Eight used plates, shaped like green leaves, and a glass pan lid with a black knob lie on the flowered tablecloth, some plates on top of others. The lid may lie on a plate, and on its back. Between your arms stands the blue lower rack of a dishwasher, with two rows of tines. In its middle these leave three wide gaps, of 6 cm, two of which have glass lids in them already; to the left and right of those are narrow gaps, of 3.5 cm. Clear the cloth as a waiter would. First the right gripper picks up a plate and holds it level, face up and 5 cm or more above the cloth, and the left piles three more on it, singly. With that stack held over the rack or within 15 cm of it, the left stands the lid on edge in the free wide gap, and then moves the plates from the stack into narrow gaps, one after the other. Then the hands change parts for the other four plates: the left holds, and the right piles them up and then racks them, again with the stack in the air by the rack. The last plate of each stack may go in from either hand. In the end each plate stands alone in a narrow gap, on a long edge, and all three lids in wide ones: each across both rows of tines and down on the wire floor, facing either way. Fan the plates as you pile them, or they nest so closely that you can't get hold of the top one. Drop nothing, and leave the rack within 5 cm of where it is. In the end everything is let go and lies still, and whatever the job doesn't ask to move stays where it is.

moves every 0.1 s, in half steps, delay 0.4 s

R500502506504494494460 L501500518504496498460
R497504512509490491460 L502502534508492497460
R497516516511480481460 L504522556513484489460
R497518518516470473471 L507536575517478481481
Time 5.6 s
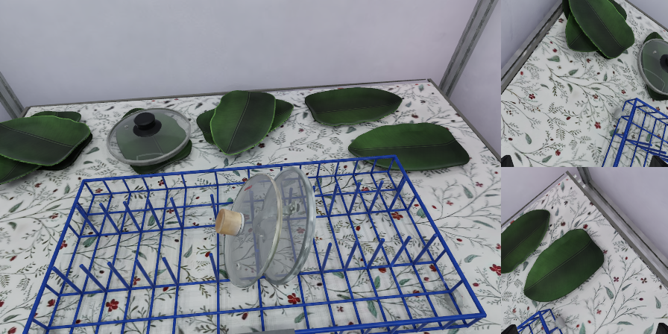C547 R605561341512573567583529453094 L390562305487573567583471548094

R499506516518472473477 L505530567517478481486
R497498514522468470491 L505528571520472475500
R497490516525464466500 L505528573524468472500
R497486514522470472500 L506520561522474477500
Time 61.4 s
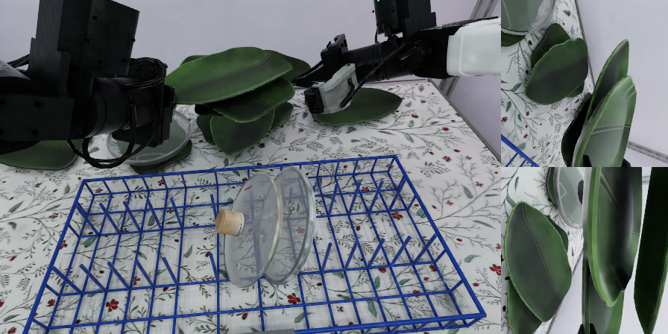C547 R519581379415541534466409525002 L471570352521553582518415550003

L504494502
hold
hold
hold
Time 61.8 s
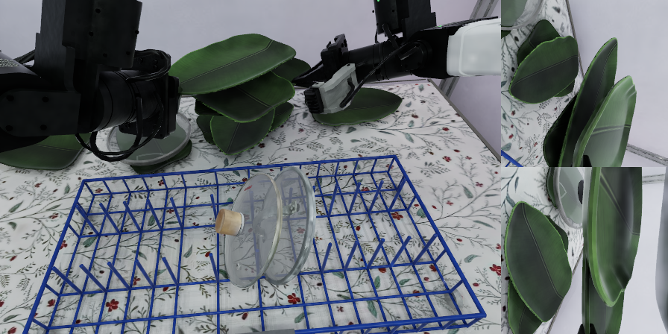C547 R519581379415541534466409525002 L472568354522549584513413547003

hold
hold
L500518504
L499532510502500502498
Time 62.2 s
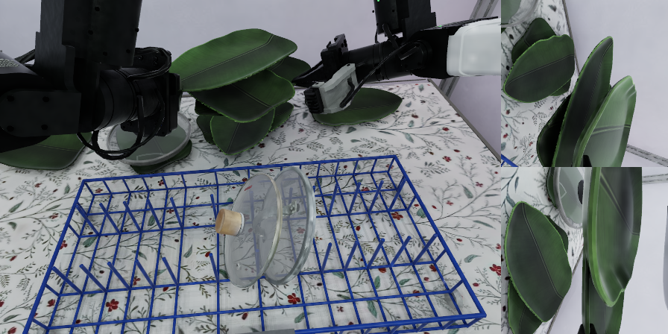C547 R519581379415541534466409525002 L473567355523548585512412546003

L499546512504500502498
L495556508
L490572499
L488578495497500508498
L490552497498500506498
L494524500500500504498
L494508500
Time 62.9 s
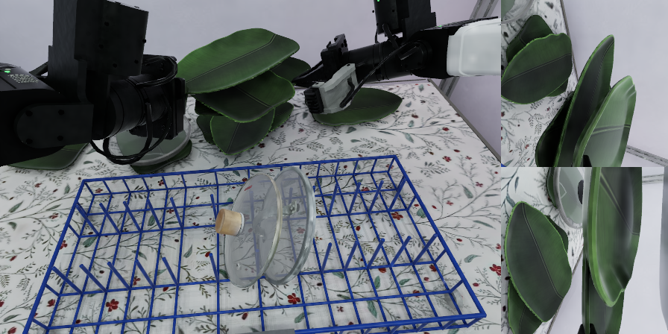C547 R519581379415541534466409525002 L474570356523546586510411544003

L494506498
L494508498500502504540
L492506497500502504540
L492508495498502506531
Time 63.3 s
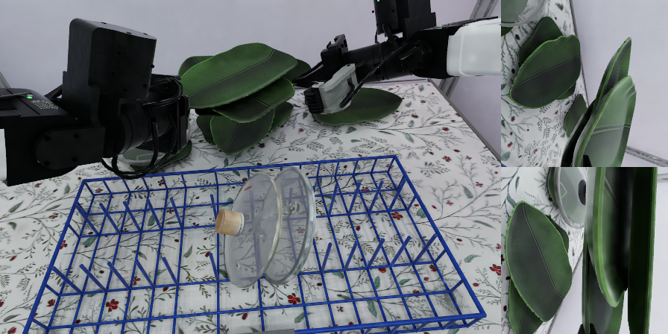C547 R519581379416541534466409525002 L474576356523546586511411545003

R498492502 L488518493493502508500
R498490502 L487520491491502509500
R498490502 L489520491491502509500
R496490502 L482508473493502510500
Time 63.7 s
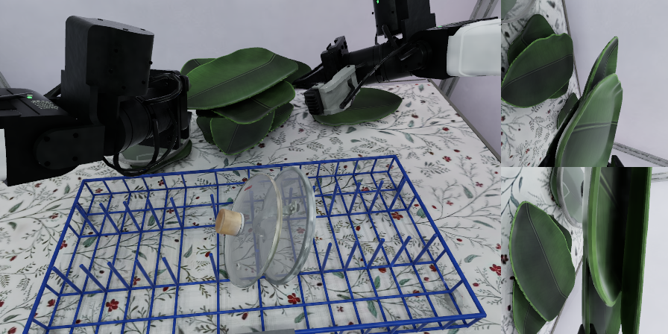C547 R520582379416543534465410527002 L475573357524542587508409541041

R496490502 L475498454495500508500
R496490502 L465498429495502508500
R498490502 L455502407495506508500
R498492502 L433524425493506508500
R498492500 L413546452491506509500
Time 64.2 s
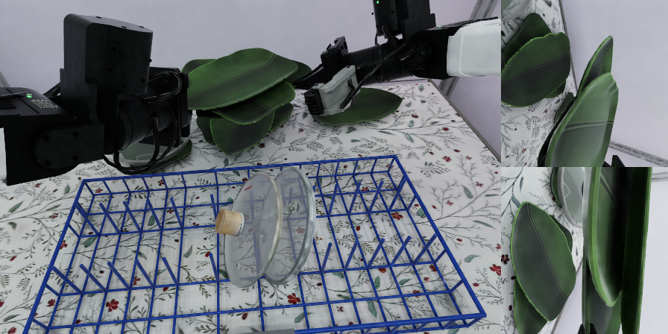C547 R520582379416543534465410527002 L475572357524541588508409541041

R498494500 L412562476487506511500
R498496498 L403578487485506515500
R498496498 L403576487483506515500
R498496498 L405574483485506515500
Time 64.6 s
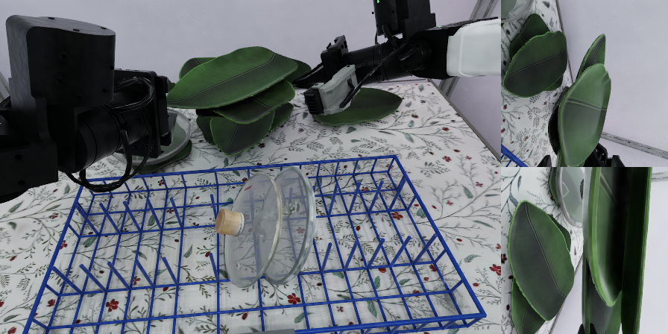C547 R519581379416542535466410526002 L470568348526538589507408538041

R498496498 L431560481487506513500
L431562481487506513486
R498496498 L429566481485508511486
L411574480485506513490
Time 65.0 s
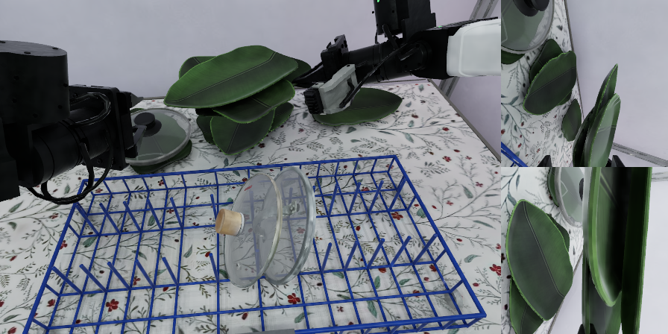C547 R519581379416542535466410525002 L456574348523541588507409540041

L425566481485504511500
L429564479487506511500
L433564479487508509500
L419572478485508509500
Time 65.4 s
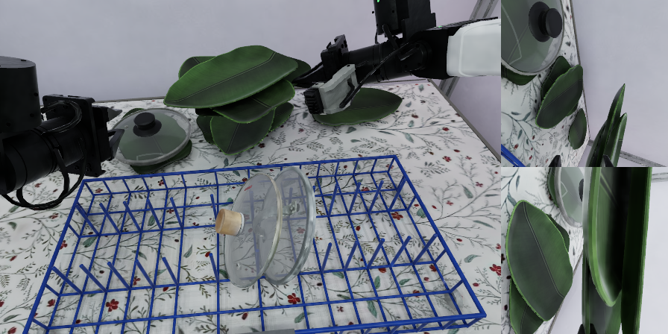C547 R519581379416541534466409525002 L446578349521542588508409542028

L431564479485506509500
L435566477487506507500
L442570476487508507500
L430584475485508507500
